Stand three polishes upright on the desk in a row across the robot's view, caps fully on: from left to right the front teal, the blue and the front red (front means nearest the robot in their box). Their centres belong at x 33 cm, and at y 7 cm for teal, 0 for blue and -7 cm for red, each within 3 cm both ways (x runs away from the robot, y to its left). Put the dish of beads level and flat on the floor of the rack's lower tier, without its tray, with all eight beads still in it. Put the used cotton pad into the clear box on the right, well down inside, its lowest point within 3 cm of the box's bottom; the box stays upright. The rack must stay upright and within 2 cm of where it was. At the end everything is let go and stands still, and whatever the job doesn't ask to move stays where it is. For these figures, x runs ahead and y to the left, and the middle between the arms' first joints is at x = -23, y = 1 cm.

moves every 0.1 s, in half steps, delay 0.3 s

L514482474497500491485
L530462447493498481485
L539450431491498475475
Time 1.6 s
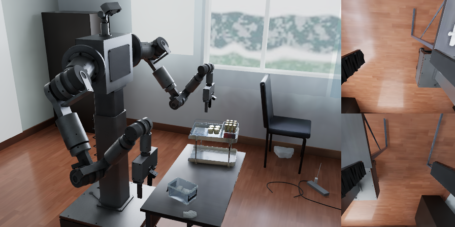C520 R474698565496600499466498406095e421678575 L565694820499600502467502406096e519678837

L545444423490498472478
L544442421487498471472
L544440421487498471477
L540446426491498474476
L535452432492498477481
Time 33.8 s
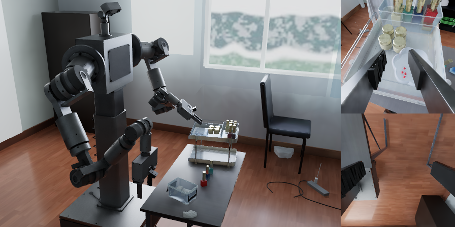C520 R474698565496600499466498406095e421678575 L548688740577564498497500400028e498680810

L508524504
L508526504
L505516502
L503516503
L504524501
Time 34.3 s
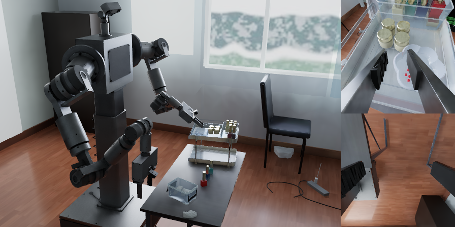C520 R474698565496600499466498406095e421678575 L550694741577564498497500400027e498681814

L504528501
L503518501
L501504502501498502473
L500500500500498500473
L499500498500500500492
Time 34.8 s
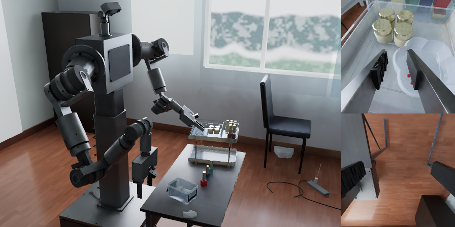C520 R474698565496600499466498406095e421678575 L551699741577564498497500400027e498682816

L500500500500500500492
L500500500500500500492
L500488500
L500474500
L500462500
L499454498
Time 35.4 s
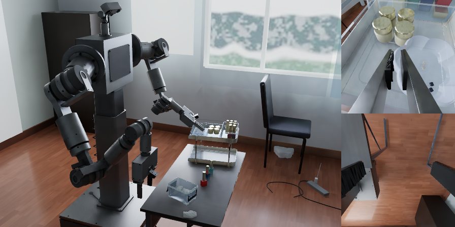C520 R474698565496600499466498406095e421678575 L551698742576564499498500400009e498682815

L501454497
L501452497
L485456499500504500492
L470462500500510500492
L464468500500512500492
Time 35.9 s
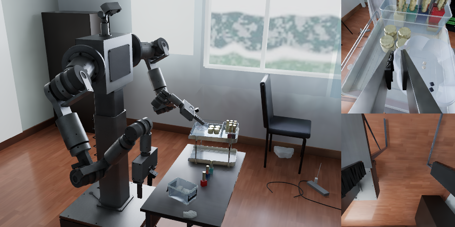C520 R474698565496600499466498406095e421678575 L551686742576565499498500400009e500680811

L462474501500512500492
L479486501500506500492
L496498499
hold
hold
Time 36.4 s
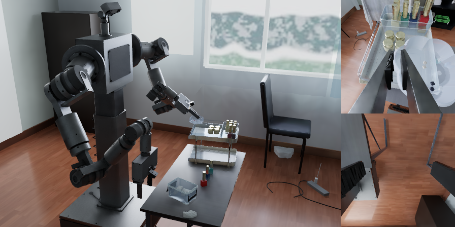C520 R474698565496600499466498406095e421678575 L543679742576565492489500401009e499680809

hold
L463510486500514500492e475510509
L375526457502540499492e418530525
L309530445500556500492e375536536
L340518461499544503492e399524532
L433508490501516502492e456508513
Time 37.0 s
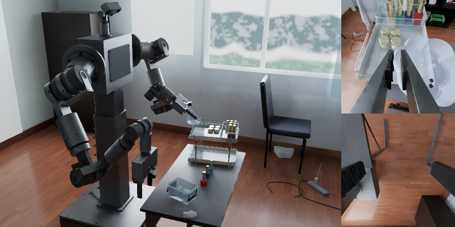C520 R474698565496600499466498406095e421678575 L530681737575564481475501403009e493681810

L489502500
hold
hold
hold
L506512498e506502511
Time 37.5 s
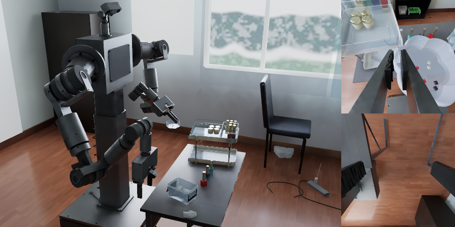C520 R474698565496600499466498406095e421678575 L510683732569564467457500410009e479686816

L519544500499500498492e517506536
L536582506498500494492e532510567
L549616519e543510591
L556638539e547504602
L558646556e546498605
L553636566503500503492e541492598
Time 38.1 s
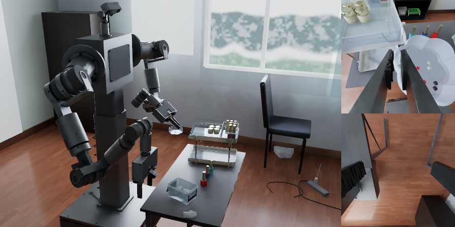C520 R474698565496600499466498406095e421678575 L517700733570562465456499410009e484687828

L542608564e532488578
L528566543503498501492e518492545
L510524518e507498513
L501504504
hold
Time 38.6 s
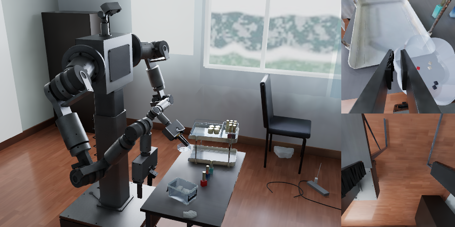C520 R474698565496600499466498406095e421678575 L529731747569564466457500410009e493686849

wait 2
L513504500500498500493
L523508500500496500493
L525508500
L519506500500498500493
L522506501500496500493
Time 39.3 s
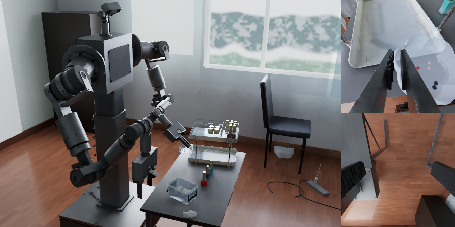C520 R474698565496600499466498406095e421678575 L531733747570564468458500409009e495685850

L525506500
L527506497500496500493
L521506499
L521504499
L527504499500498500493
